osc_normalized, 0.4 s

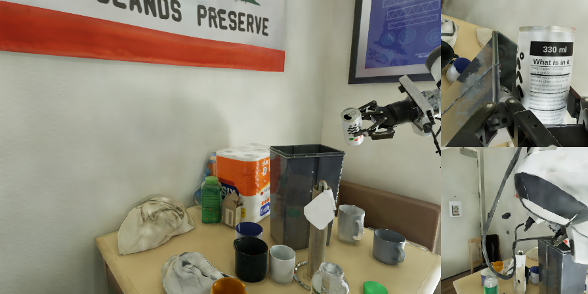R 630 -264 439, 72 60 -34, 64 -38 67, 52. Camera 260 569 538, 77 -60 -20, -61 -79 0

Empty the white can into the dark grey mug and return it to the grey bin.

[-0.210, -0.137, -0.145, -0.144, -0.168, 0.067, -0.20]
